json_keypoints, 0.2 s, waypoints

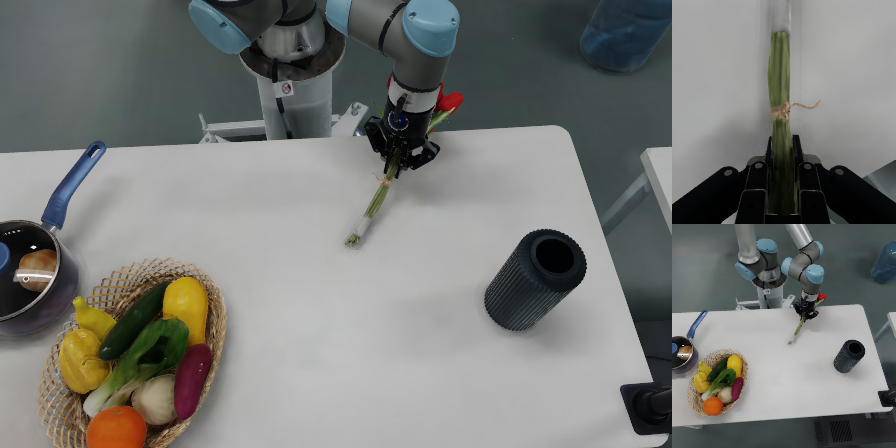R 261 340 56, 13 -2 -99, -12 -99 0, 19. Camera 796 459 858, -43 -19 -88, -41 91 1
{"arm": {"points": [244.5, 341.5, 174.8, 262.9, 358.9, 55.9, 258.3, 320.2, 55.9]}}

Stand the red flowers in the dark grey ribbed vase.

{"arm": {"points": [250.3, 353.4, 229.6, 267.5, 361.1, 110.7, 265.1, 341.2, 110.7]}}
